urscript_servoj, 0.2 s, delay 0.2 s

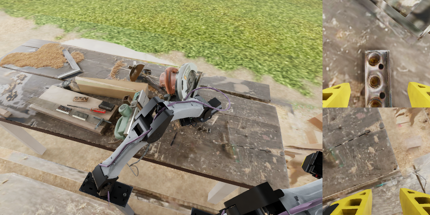R joints -56 77 84 -74 -18 -36, 203 -436 266, 47 -13 -87, -27 -96 -1, 29. L joints -40 140 114 -55 -34 -77, 443 -19 35, 45 35 -82, 63 -78 2, 62. Camera -107 -44 777, 60 19 -78, 30 -95 0
servoj([-0.9699, 1.3388, 1.4624, -1.2948, -0.3187, -0.6250]) # right
rq_move(176) # right
servoj([-0.6928, 2.4478, 1.9836, -0.9572, -0.5939, -1.3362]) # left
rq_move(89) # left

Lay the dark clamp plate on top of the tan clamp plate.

servoj([-0.6840, 2.4911, 1.9708, -0.9182, -0.5998, -1.3252]) # left
rq_move(91) # left
